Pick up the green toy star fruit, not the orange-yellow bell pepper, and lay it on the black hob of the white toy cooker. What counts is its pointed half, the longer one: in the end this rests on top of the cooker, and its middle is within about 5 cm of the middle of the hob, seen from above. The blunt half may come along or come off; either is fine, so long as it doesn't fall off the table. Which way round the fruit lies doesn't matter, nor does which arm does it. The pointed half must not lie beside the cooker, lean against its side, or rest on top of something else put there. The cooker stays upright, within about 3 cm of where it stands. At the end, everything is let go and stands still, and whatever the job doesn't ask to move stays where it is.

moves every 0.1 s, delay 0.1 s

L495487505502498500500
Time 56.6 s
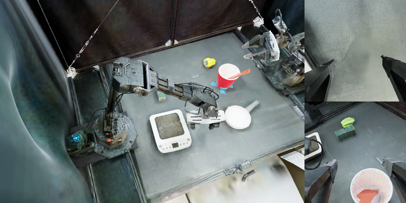C559 R594658406406533505512519597060 L555713342509599505600491502059

L490474509505497501500
L480459519508494500500
L471451526509493500500
L469458529509494500500
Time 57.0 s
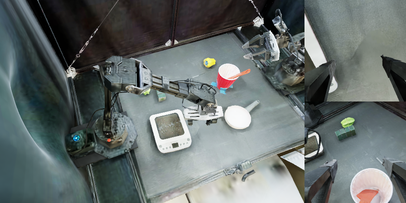C559 R594658406406533505512519597060 L548703347506599512600493507059

L469469529508494501500
L471476528507494501500
L480483520505496500500
L478488521506496500500
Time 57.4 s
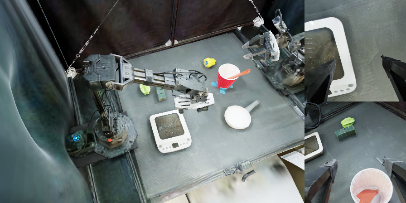C559 R594658406406533505512519597060 L538694356503598520599494513059

L475490524506496500500
L470491527507495501500
L478492522505496501500
L477495522505496501500
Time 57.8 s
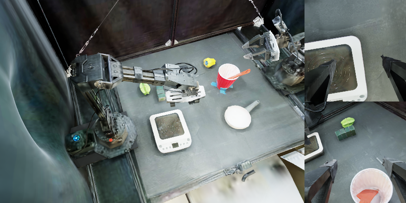C559 R594658406406533505512519597060 L529692363501596526598495517059

L474497524506496501500
L469498529507495501500
L477498522506496501500
L477497522506496501500
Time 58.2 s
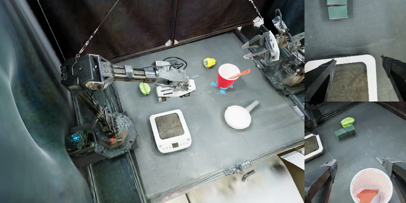C559 R594658406406533505512519597060 L519692371497595532597495523059

L475498524506497502500
L469499529506495502500
L477498523505496501500
L477499522505497502500
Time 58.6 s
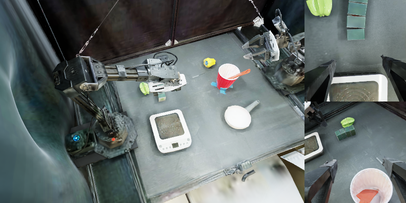C559 R594658406406533505512519597060 L510692379493592537596496528059

L474499524506497502500
L470500528507496503500
L477500522505497502500
L477502522505497502500
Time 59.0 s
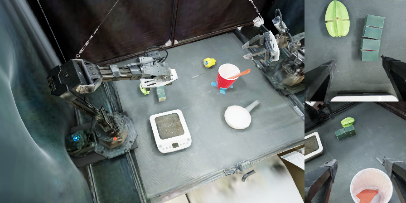C559 R594658406406533505512519597060 L501692387489590543595496532059

L475505523506497503500
L474506524506496503500
L478506520505497503500
L488509514503498501500
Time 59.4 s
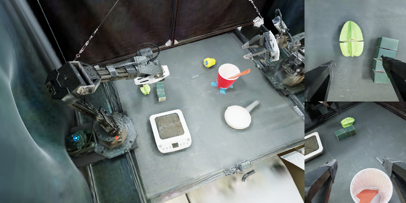C559 R594658406406533505512519597059 L493694394484587547593497536059

L495513509
L498515506
L499514505
L498511504
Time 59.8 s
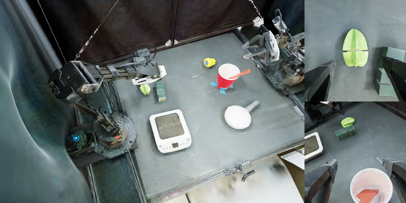C559 R594658406406533505512519597060 L491698396484586548593496537059

L499509503
L499509503
L499510503
L499509504
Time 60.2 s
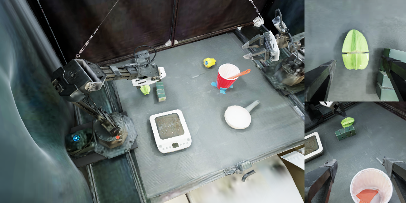C559 R594658406406533506513519597060 L491701397484586548593496537059

L499506503
L499504502
L499502502
L499502501
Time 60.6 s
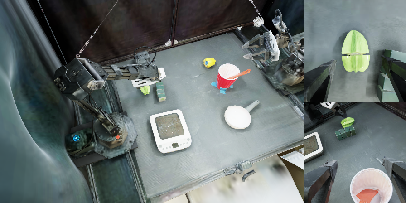C559 R594658406406533506513519597060 L491702397484586548593496536059

hold
hold
hold
L499501502
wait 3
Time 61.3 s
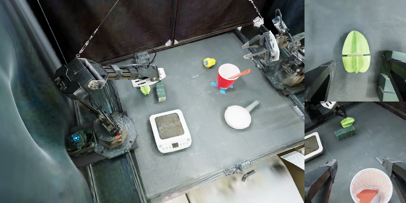C559 R594658406406533506513519597060 L491703397484586548593497537059

L497510503
L495519506500499500500
L494525507
L495527506
L497524505
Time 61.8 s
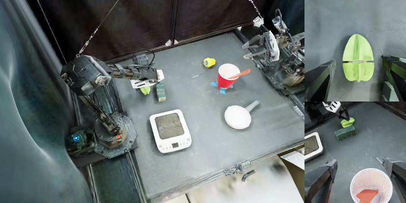C559 R594658406406533506513519597060 L489710400483586548592497538059

L497521504
L498517503
L498513502
L498508501
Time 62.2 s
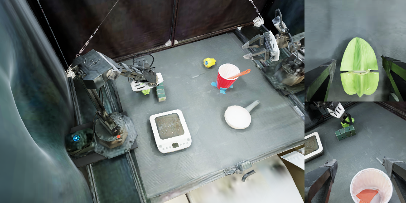C559 R594658406406533506513519597060 L489717401483586548593497538059

L499503500
L498501499500499501460
L499501499500499501460
L500500499500500500460
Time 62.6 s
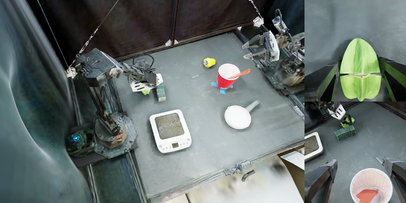C559 R594658406406533506513519597060 L489718401483586548592497538040

L500500499500500500461
L500500499500500500462
L500500499500500500462
L500492499
L500485499
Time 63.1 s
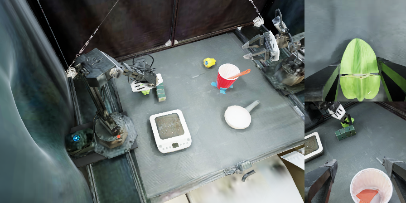C559 R594658406406533506513519597060 L488718401483586548592497538039

L500472500
L503462501
L504455503
L505452503
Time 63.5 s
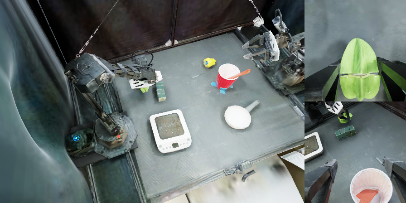C559 R594658406406533506513519597060 L487707401482586547593499538039

L505467502
L505482502
L505492502
L505494502
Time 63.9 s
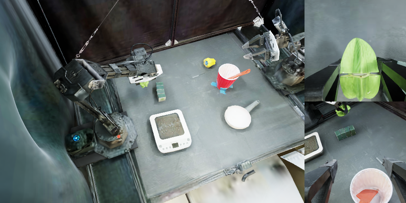C559 R594658406406533506513519597060 L487701400481586547592499539039

L505494502
L505494503
L505494503
L505494503
L505494503
L505494503
L505494503
L505494503
L506494503
L505494503
L505494503
L505494503
L506494502
L505494503
L505494503
L505494503
L505494503
L505494503
L504496502
L504497501
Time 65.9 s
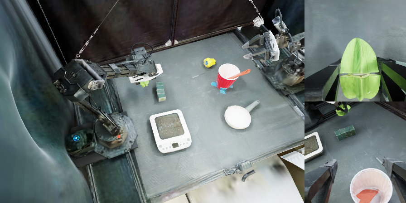C559 R594658406406533506512519597060 L487700401482586547592498539039

L504496502
L509494492
L514491482
L520492472
L523494466
L523496463
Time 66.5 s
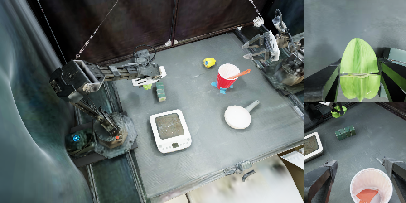C559 R594658406406533506512519597059 L493698392483586548592497539039

L515497475
L515497475
L517498472
L522498464
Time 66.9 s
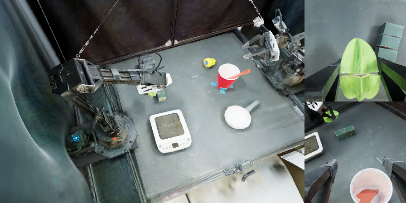C559 R594658406406533506512519597060 L498698382482586548592497539039

L516499475
L516499475
L518499471
L522499464
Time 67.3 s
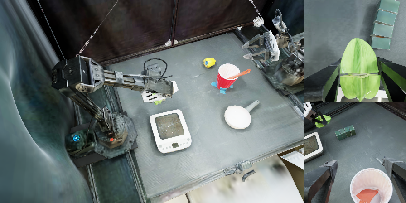C559 R594658406406533506512519597060 L504697372483586547592497539039

L516499474
L516501474
L518502471
L522503464
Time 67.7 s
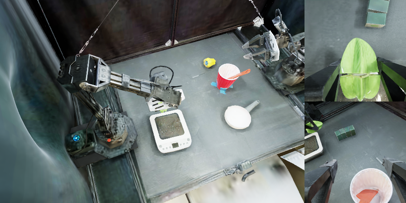C559 R594658406406533506512519597060 L510698362483586547592497539039

L516502474
L515505474
L517509472
L516509471
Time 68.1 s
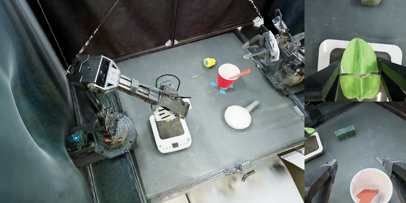C559 R594658406406533506512519597060 L516700353482586547592497539039

L513513475
L512516479
L509517484
L507516489
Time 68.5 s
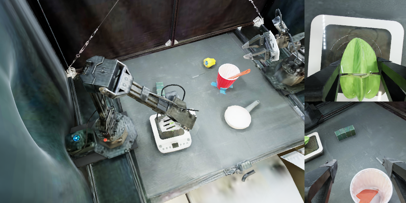C559 R594658406406533506512519597060 L520705346482586547592498538039

L504513493
L502511495
L502506497
L500503498
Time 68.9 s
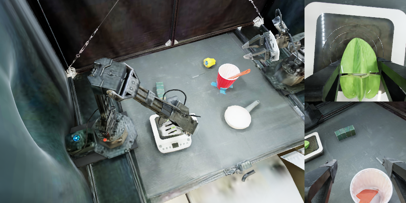C559 R594658406406533506512519597060 L521709344483587547592498538039

L499501499500500501521
L499500499500500500521
L499501499500500501517
hold
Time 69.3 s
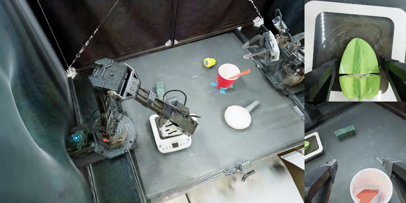C559 R594658406406533506512519597060 L521710344483587547592498538058

hold
hold
L499499498
L500491496
L502482494
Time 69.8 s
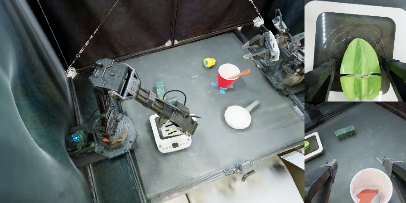C559 R594658406406533506512519597060 L521709344481586547592499539058

L506471488
L508463483
L510463477
L511464474
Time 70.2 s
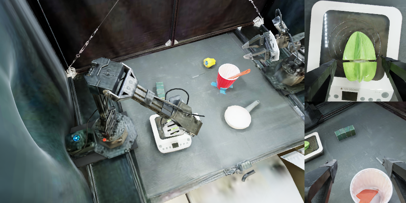C559 R594658406406533506512519597060 L522699339481586547592499539058

L508476481
L503487490
L502494496
L502496498
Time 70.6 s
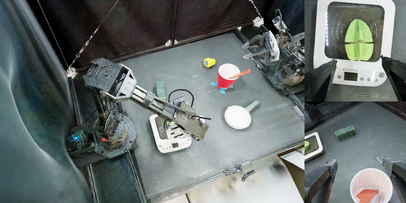C559 R594658406406533506512519597060 L524694335481586547592500538058

L502496499
L502496500
L502496500
L502496500
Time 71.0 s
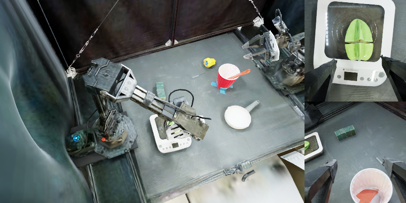C559 R594658406406533506512519597060 L524694335481586547592500538058

L501496499
L502496499
L502496499
L501496499
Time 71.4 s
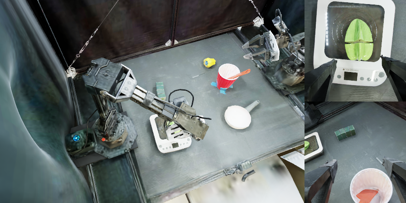C559 R594658406406533506512519597060 L524694335481586547592500538058

L502496500
L501496499
L502496499
L501496499
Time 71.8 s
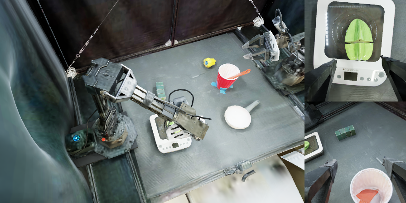C559 R594658406406533506512519597060 L524694335481586547592500538058

L502496499
L501496499
L502496499
L501497499
L501496499
L502496499
L502496499
L501496499
L502496499
L502496500
L502496500
L501496499
L501496498
L501497499
L501496500
L501496499
L501497499
L502496499
L501496500
done
